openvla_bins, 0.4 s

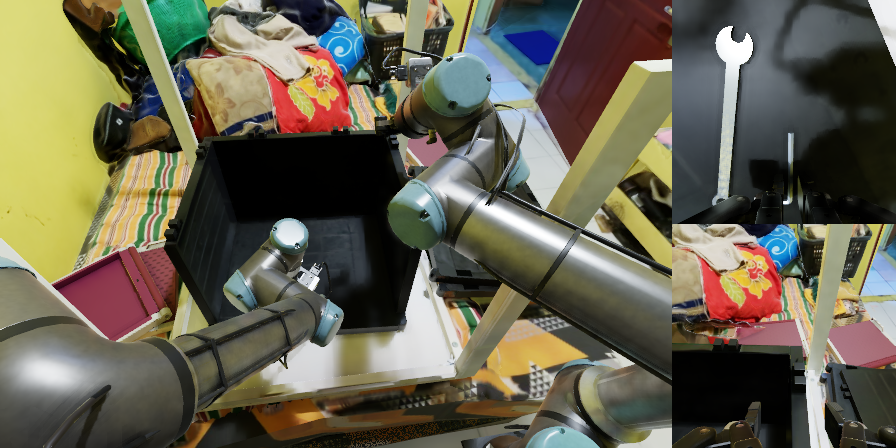R 138 -200 731, -5 -8 100, 100 -7 4, 55. L -157 185 926, -22 53 82, -46 69 -56, 15. Camera 871, 0 -64 -77

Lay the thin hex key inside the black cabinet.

128 128 128 128 128 128 160 128 116 115 128 127 128 108
